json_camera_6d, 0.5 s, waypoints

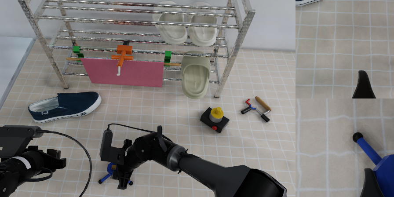R -102 224 719, -49 49 72, 6 -81 58, 44. L -262 148 595, 4 2 100, 100 4 -4, 41. Camera 764, 0 -58 -81
{"right": {"position": [-0.102, 0.224, 0.719], "rotation": [-0.871, -0.330, -0.365, 0.062, -0.809, 0.585], "gripper": 0.044}, "left": {"position": [-0.262, 0.148, 0.595], "rotation": [0.036, -0.999, 0.017, 0.999, 0.035, -0.041], "gripper": 0.041}}

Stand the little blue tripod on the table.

{"right": {"position": [-0.106, 0.222, 0.717], "rotation": [-0.862, -0.339, -0.376, 0.065, -0.811, 0.581], "gripper": 0.000}, "left": {"position": [-0.261, 0.147, 0.595], "rotation": [0.036, -0.999, 0.016, 0.998, 0.035, -0.043], "gripper": 0.042}}
